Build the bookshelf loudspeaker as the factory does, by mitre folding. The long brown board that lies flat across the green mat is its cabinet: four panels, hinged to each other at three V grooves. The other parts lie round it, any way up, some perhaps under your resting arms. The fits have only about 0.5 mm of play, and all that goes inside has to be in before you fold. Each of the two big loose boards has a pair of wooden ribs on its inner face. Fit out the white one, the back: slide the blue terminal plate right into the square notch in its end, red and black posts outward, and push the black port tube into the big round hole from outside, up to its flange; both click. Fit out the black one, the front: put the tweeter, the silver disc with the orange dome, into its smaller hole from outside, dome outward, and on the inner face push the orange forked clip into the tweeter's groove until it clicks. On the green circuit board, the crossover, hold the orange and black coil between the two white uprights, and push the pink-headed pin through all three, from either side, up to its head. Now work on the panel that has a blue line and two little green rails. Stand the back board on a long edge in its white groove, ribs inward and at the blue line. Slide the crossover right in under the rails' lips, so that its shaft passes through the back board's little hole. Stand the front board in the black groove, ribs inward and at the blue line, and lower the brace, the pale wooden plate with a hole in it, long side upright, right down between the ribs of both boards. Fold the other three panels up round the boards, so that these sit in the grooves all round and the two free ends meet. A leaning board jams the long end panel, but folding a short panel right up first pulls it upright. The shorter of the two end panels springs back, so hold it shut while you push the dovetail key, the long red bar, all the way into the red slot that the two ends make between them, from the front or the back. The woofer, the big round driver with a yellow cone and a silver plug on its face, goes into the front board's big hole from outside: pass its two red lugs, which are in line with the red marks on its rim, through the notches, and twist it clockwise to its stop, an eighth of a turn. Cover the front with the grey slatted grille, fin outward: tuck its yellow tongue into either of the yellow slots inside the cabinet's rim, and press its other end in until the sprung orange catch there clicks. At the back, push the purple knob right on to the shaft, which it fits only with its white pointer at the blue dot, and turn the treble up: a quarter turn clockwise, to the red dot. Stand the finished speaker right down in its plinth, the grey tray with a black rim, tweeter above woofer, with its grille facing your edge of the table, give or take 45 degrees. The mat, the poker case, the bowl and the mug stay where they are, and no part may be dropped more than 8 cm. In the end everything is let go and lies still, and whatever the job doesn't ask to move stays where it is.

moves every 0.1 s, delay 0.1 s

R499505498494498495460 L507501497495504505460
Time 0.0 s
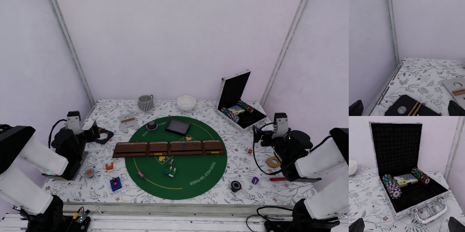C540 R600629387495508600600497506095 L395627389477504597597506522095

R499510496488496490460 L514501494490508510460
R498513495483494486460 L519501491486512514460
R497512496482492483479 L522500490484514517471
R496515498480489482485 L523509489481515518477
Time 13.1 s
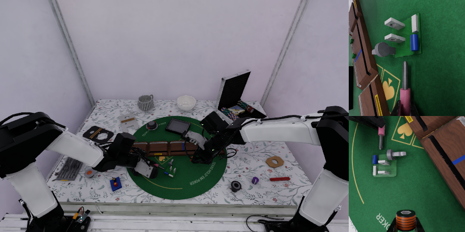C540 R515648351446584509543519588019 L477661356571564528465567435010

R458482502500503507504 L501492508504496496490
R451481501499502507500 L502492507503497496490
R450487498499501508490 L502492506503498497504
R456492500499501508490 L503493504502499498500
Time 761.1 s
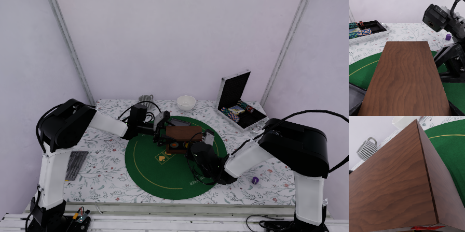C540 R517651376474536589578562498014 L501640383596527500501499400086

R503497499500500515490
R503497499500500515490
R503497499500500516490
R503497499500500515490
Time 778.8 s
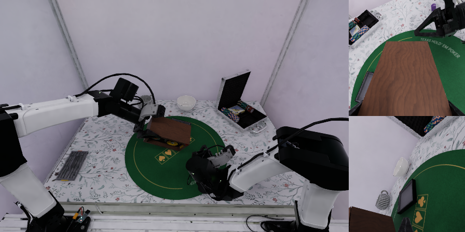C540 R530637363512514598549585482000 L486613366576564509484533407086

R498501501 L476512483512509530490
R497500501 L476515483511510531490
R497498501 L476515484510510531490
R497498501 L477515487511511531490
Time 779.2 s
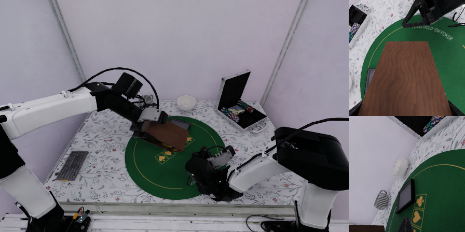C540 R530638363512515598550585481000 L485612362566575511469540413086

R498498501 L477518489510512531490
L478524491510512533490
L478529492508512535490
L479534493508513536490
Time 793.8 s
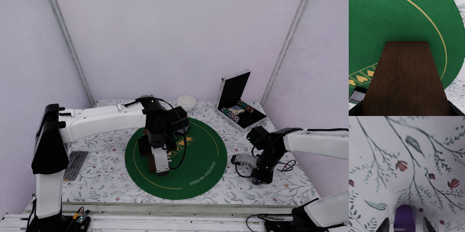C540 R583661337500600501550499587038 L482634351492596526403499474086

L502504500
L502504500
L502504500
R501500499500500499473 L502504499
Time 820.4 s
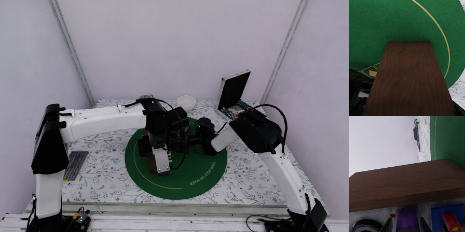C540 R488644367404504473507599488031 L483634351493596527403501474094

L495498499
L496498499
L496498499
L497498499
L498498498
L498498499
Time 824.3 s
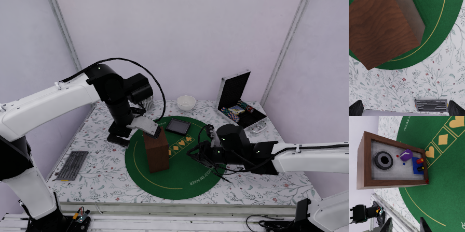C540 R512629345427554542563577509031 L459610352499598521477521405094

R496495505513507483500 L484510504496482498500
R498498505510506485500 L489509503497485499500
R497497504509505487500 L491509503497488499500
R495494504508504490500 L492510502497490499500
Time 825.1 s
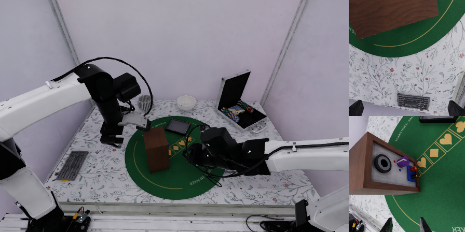C540 R509628345444561555579560514031 L450612353497599517501517401094

R495493502505501495500 L498507502498495500500
R497494502504501496500 L500507501499497500500
R497494502503500497500 L501507501499497500500
R496494501503500498500 L501507501
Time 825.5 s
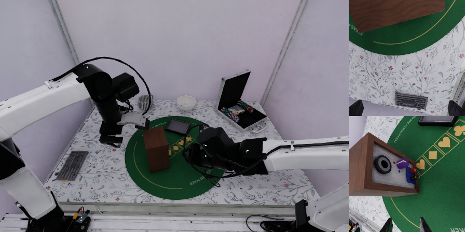C540 R509628345446562557581557514031 L449612353497599516504516401094

R495493501503500498500 L502506502
R495494501503500499500 L502505502
R497497501 L503504503
R500500501 L503503503
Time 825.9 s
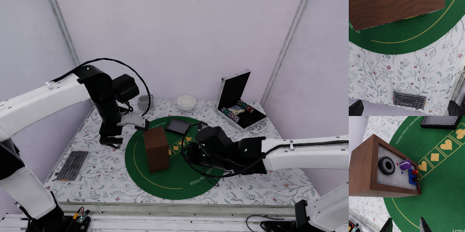C540 R508626345447561559581556516031 L449613353496599515506516401095

L503503503
L503503503
L502502502
L501502502
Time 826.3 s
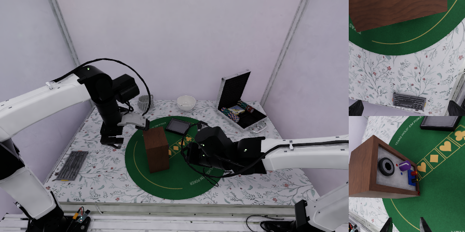C540 R508626345447561559582555516031 L449613353497599516507516402095

L501502501
L501502501
hold
hold
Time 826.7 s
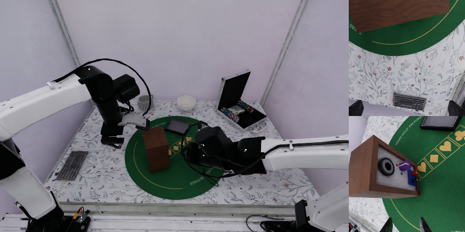C540 R508626345447561559582555516031 L449614354496599516507516401095

hold
hold
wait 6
R492497498505501494540 L487502502498493500460
R485494496509502487540 L474506504497485500460
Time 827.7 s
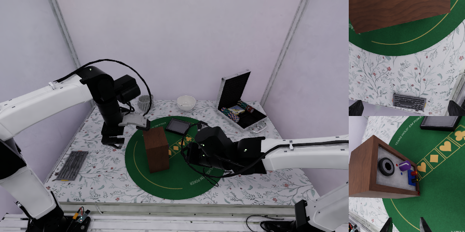C540 R508626345448561559582555516045 L449614354496599515507516401080

R477491495514502482540 L462511505495478501460
R478490497517503479526 L455514502494474502465
R483492501519505476519 L455513499494474502472
R485493504520506475507 L455511497495474501487
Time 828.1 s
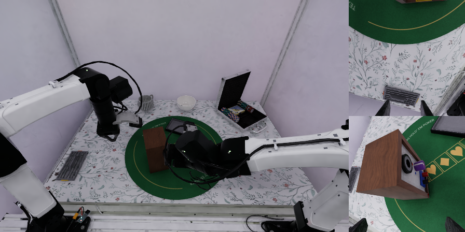C540 R496622342455560566588540523094 L437619357491599508529510405022

R484493504521505474500 L455512495495474502500
R483493504521505474500 L456514494494474502500
R484493505520504475500 L458515494493474503500
R484493506519504477500 L458516494493474503500
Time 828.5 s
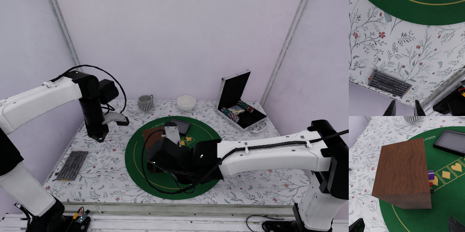C540 R485620342467555577595518527095 L423623358487599498553505416021

R496495506514504482500 L459517492492474504500
R506497506510503487500 L460519491491475504500
R513498505506503491500 L462521491489475504500
R513497505505503494500 L463523491488475504500
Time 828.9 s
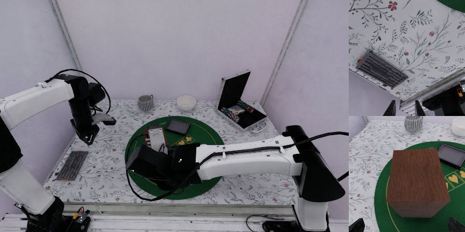C540 R481620342474551582596505527095 L411628357486598489573503432021

R511497504504502495500 L465525490487475505500
R510498503503502495500 L467525489487476504500
R509498502502502496500 L469525490487476504500
R507499501501501497500 L469525490487476504500
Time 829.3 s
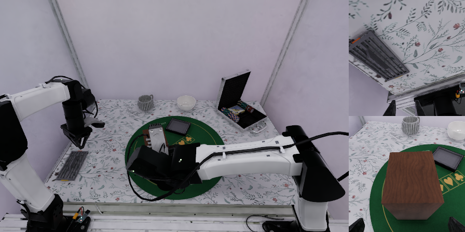C540 R483620343477550584597501526095 L400635357488596475588499452021

R504498501 L471526492487475504500
R502498500 L472527493487475504500
R501498500 L476526497489477504500
R500498500 L480523500491480503500
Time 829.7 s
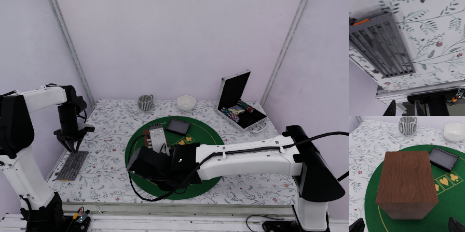C540 R484620343478550584597499526095 L390643356493592461597498476021

R500498500 L485517502494484503500
R500498500 L488512504497487502500
R500498500 L491508504498490502500
R500498500 L493507503498492502500
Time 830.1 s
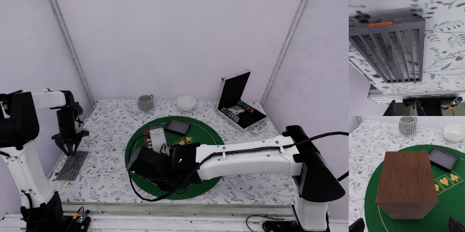C540 R484620343478550584597499526095 L386649357496590457599499489021

R500498500 L495506502498494501500
R500498500 L495506501498494501500
L495505501498495501500
L495505501497494501500
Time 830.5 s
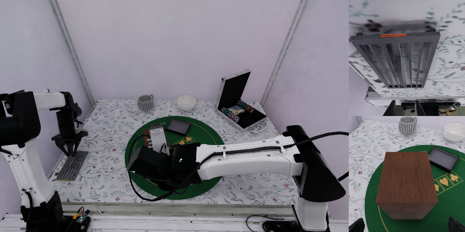C540 R484619343478549584597499526095 L384651359498590456600500494021

L496504501497495501500
L497502499497496501500
L499499497498498500500
L499497496
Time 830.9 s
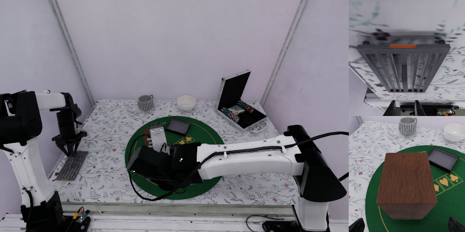C540 R484619343478549584597499526095 L383653360498590456600501498021

L500497496
L499497496
L500497496
L500497496
L500497496
L501497496
L501498497
L501498498
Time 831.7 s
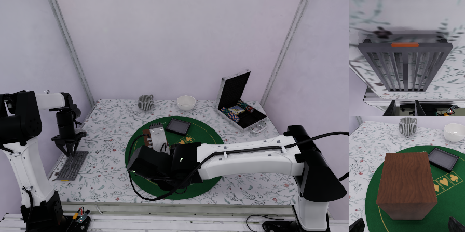C540 R484619343478549584597499526095 L383653360499589455600501498021

hold
hold
hold
hold
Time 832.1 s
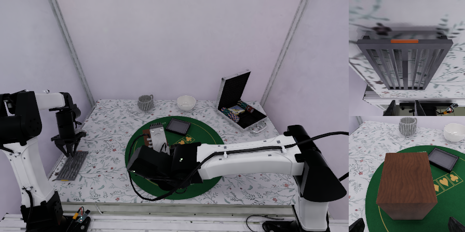C540 R484619343478549584597499526095 L383652359499589454600500499021

R500502504
R499504508500501500500
R499505510
R498504511
R498505510
R497507510
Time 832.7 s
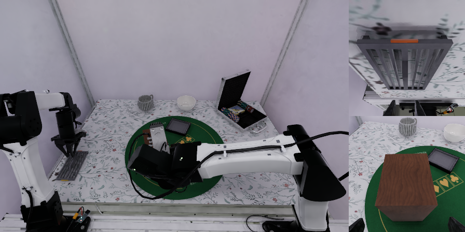C540 R484619344478549584597500525095 L383652359499589454600500499021

R497509509
R496511509
R497511508
R497511506
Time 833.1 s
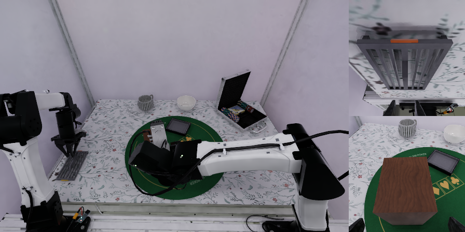C540 R484619347478549584597501525095 L383652359499589454600500499021

R497511504
R497511503
R498511503
R498511503
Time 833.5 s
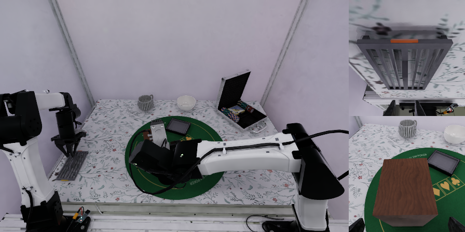C540 R484619347477548584597501525095 L383652359499589454600500499021

R498511503
R498510502
R499508501
R499504500
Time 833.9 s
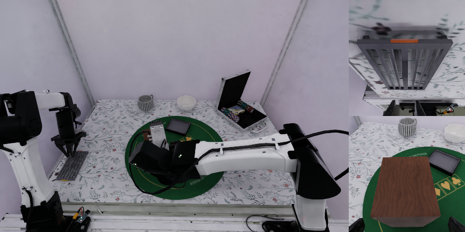C540 R483622348478549584597499525095 L383652359499589454600500499021

hold
R500498500
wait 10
R499500502
R499502505
R498503507
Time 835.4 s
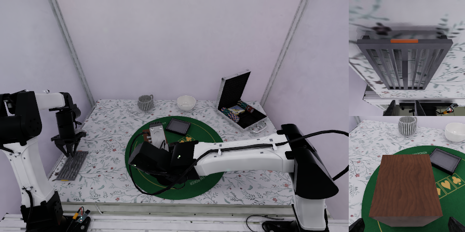C540 R483622348478549584597499525095 L383652359499589454600500499021

R498504506
R497506506
R496508506
R496509504
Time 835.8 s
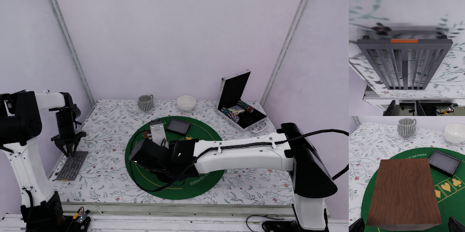C540 R483621350478549585597500525095 L383652359499589454600500499021

R497508503
R497507501
R497505500
R498505500
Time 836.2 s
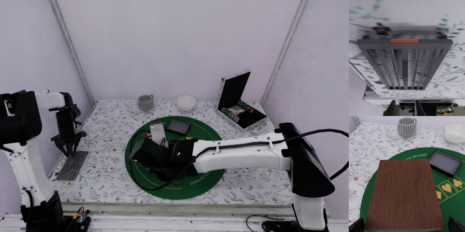C540 R483622351478549584597500525095 L383652359499589454600500499021

R498506500
R498505500
R499504500
hold
hold
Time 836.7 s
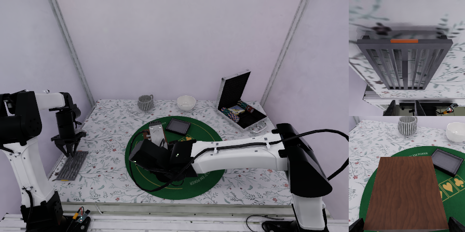C540 R482624351478549584597499525095 L383652359499589454600500499021

R500499500500500501478
R500499500500500500478
R501499500500500500485
R500499500500500500487
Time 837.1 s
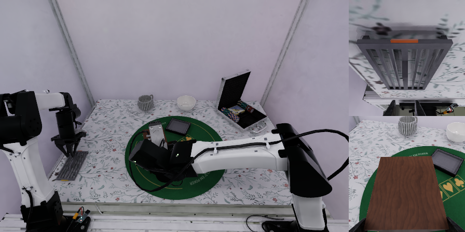C540 R482624351478549584597499525086 L383652359499589454600500499021

R500499500500500500487
R500499500500500500487
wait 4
L499507497
L499512495500501500500
L500513494
L500514492
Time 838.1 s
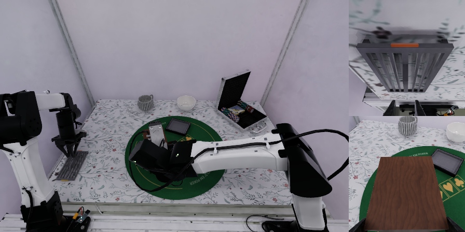C540 R482624351478549584597499525086 L383654359499589455600500499021

L499512493
L499512492
L499510492
L498510493
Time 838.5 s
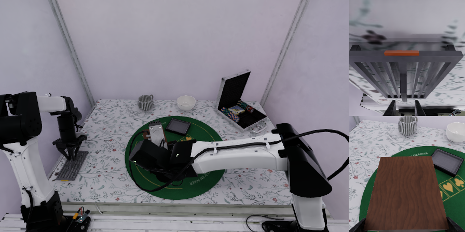C540 R482624351478549584597499525086 L383657358499589455600500499021

L498509493
L498509493
L498506493
L498504494
